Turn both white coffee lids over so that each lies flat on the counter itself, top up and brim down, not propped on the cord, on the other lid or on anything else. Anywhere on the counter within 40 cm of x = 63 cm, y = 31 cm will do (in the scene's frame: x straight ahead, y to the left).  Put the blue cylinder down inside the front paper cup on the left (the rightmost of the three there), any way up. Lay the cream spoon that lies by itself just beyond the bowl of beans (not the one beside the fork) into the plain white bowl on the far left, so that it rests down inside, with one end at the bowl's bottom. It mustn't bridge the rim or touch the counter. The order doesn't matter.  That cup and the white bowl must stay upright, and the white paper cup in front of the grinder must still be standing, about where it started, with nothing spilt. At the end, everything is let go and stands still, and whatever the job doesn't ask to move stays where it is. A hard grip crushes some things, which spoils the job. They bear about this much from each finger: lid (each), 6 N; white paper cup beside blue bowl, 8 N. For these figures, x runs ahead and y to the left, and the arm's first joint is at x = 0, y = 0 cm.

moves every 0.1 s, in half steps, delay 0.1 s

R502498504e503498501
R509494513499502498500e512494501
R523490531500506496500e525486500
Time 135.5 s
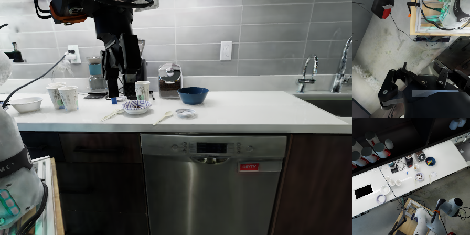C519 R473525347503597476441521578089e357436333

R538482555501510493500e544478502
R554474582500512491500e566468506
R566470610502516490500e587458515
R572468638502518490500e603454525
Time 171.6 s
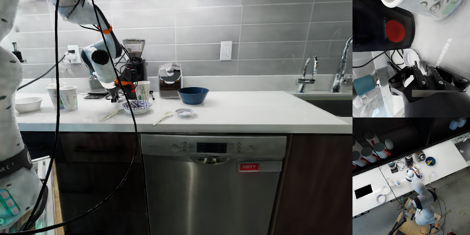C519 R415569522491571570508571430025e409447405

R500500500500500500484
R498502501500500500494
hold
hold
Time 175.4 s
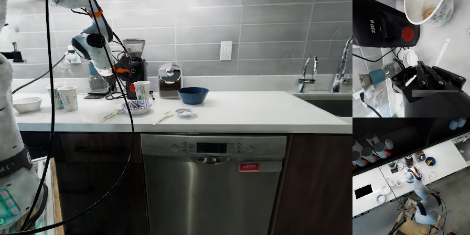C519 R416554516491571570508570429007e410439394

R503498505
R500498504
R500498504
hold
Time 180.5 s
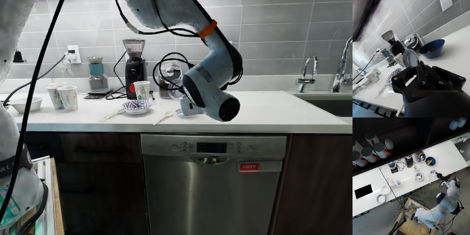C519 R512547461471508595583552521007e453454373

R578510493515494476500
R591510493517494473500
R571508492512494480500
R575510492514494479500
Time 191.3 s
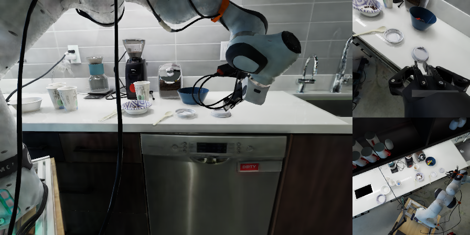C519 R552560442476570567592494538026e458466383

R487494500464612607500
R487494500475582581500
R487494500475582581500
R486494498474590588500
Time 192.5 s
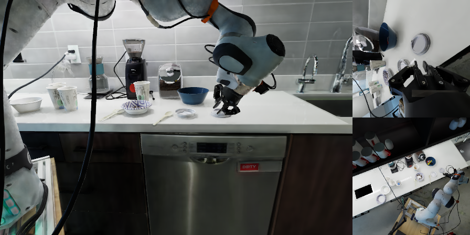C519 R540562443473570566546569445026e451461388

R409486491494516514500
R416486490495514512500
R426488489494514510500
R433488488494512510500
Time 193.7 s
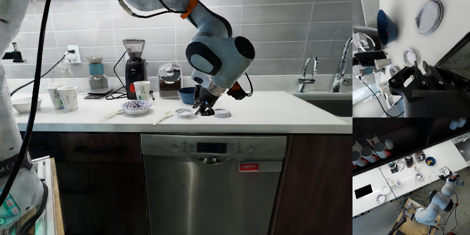C519 R519562443471570565530572437026e440449387

R477488490496506500500
R483486489
R485486490
R485488490
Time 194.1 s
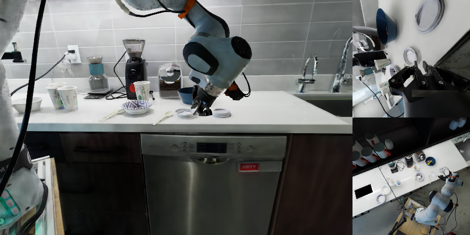C519 R518562443471570565529571436026e438447386

R485488490
R487490493
R491490496
R496494497
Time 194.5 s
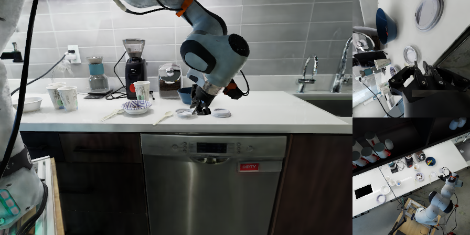C519 R516561442472571565528571435026e437446386

hold
hold
R502504499
R503504501
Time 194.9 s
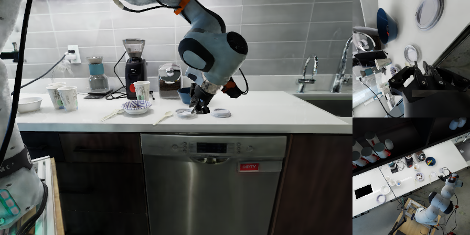C519 R516560442472571565528570435026e436445385

R503504501
R503504501
R503504501
R503504501
R503504501
R503504501
R503504501
R503504501
R503504501
R503502501
R504502503
R504500503
R504500503
R504500503
R504500503
hold
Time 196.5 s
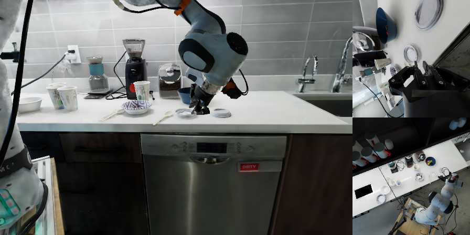C519 R516561442472571565528570434026e436445385

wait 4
R498502505
R498506510
R497508515
R498512517
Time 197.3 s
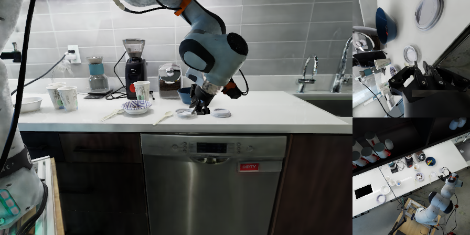C519 R516561442472571564528570434026e436446386

R499512519
R499514521
R500514522
R501512524
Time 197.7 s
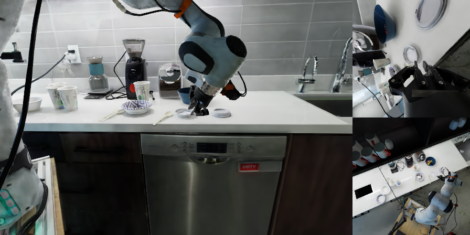C519 R515563444471572564529570434026e437446387

R501512524
R501512524
R501512524
R501512524
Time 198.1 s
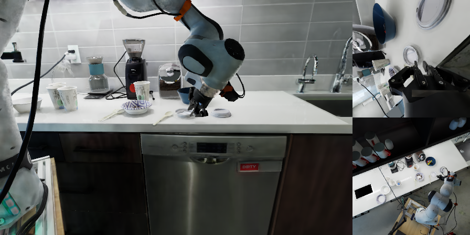C519 R514565446471572564529570434026e437447388

R501512524
R501512524
R503512523
R502512521
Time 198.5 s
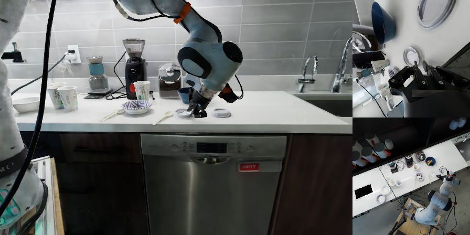C519 R514567448471572564529570434026e438448389

R501512520
R502512517
R502510512
R503508510
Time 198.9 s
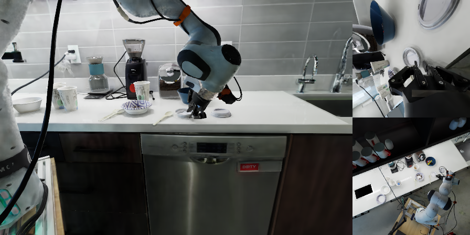C519 R514569450471572563528570434026e438449390

R505506509
R505506509
R505506509
R503504510
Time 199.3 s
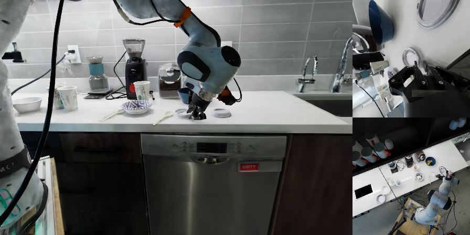C519 R514569450471572563528570434026e438450391

R502504508
R502504508
R504504507
R504504507
R503504505
R499504503
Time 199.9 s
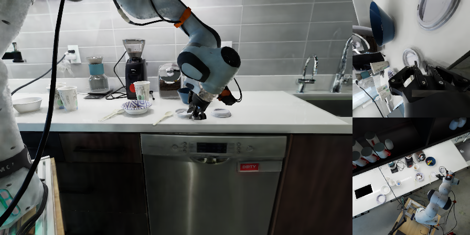C519 R514569451472571564528570435026e438450391

R499504503
R498504501
R498504501
R497504499
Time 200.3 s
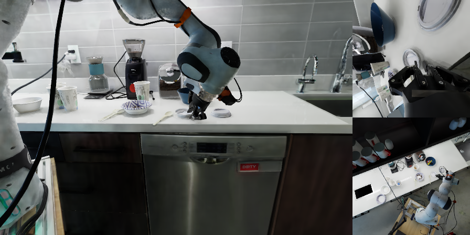C519 R514569451472571565528571435026e438450391

R497504499
R496502500
R493498504
R493498504
R493498504
R494498501
R494498501
R494498501
R494498501
R494498501
R494498501
R494498501
R494498501
R494498501499500503481
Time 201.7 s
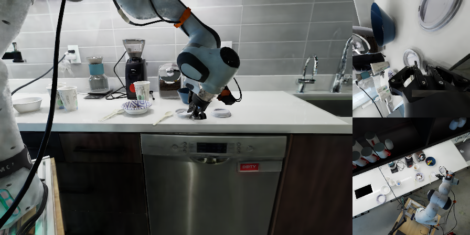C519 R514569452473571565528570435026e438450391

R494498501499500503481
R496498500499500503484
R499494498500500500494
R501490497
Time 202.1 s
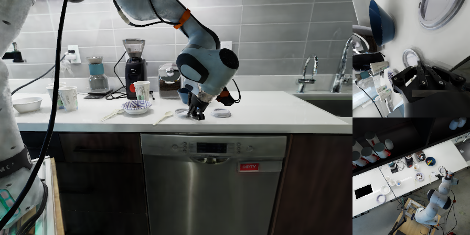C519 R513570452472571564528570435007e438451391

R502490495
R500490496
R500490496
R500490496
R500492496
R498492496
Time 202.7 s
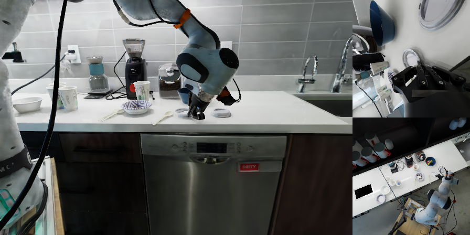C519 R514570452472571565528570435007e438450391

R497464499513500507500
R497434504525500514500
R497430511539500518500
R502438517548500522500
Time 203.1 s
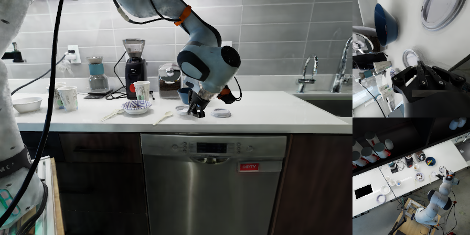C519 R514566452471567568526574438007e439450389

R505454522552498522500
R508468528554496521500
R512480532553496520500
R516486535553496520500
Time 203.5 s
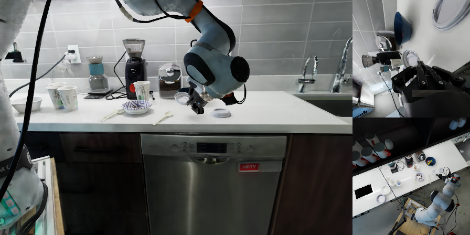C519 R513555454465543583515590460007e444451384

R519490535553496520500
R520490535553496520500
R521490532553496520500
R522488529553496520500
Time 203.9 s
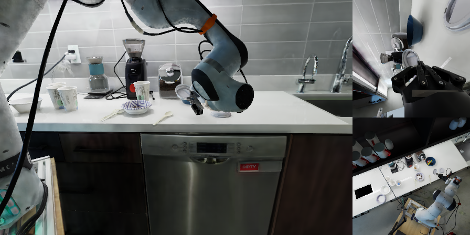C519 R513552458463518591505598482007e452458383

R520496521558492472500
R517504516561490423500
R515506510565492387500
R512502510566492371500
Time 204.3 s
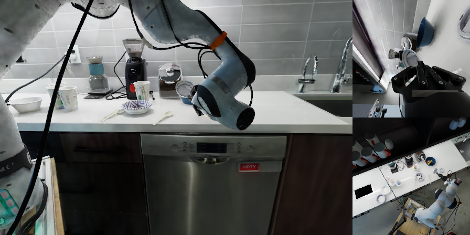C519 R515551460462504592530595508007e457464382

R511502508566494364500
R510504506567494361500
R508506503567496361500
R508508503567496361500
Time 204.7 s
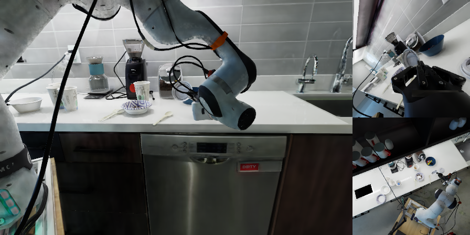C519 R515550460461503592582547533007e458465382

R508508503567496361500
R508510503567496361500
R506510503567496361500
R506510503566496359500
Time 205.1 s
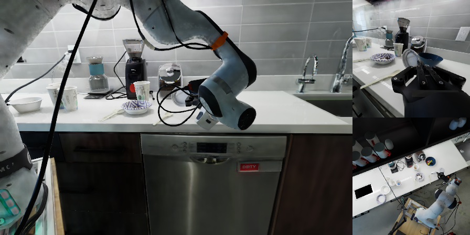C519 R515550460461503592588471538007e458465382

R508510503566496359500
R509510504566496359500
R509510504566496359500
R509510504568496358500
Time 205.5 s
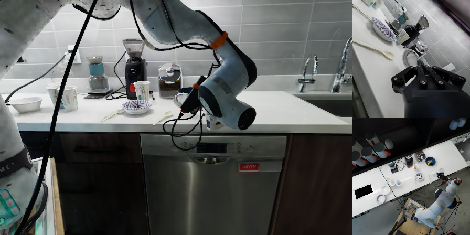C519 R515550460461503592550417524007e458465382

R509510504550496402500
R509508504533498442500
R509510504520498474500
R509510504512498489500
